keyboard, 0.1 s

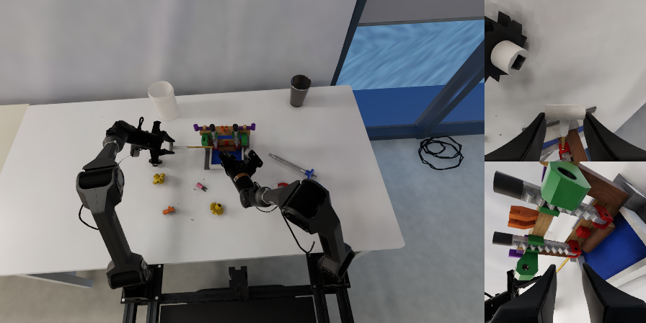R -76 874 512, -39 34 85, 47 87 -13, 27. L -303 913 582, 51 82 26, -1 -30 95, 41. Camera 979, -2 87 49, 100 3 0

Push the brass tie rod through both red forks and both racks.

R> x1 L> d2 f1 w1 x41
